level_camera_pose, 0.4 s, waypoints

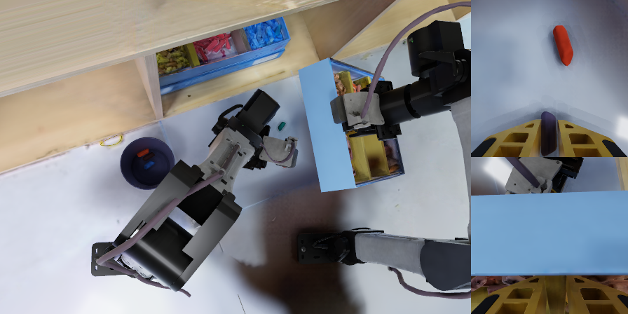R 319 578 142, -39 92 -7, -18 0 98, 12. L 211 778 103, 55 83 -9, -21 4 -98, 10. Camera 794, 18 98 12, 98 -18 0
R580645285461592493482500598012 L553695276555583491479504402010

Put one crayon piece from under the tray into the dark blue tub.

R580645285461592493482500598000 L519670272521597509492511401000
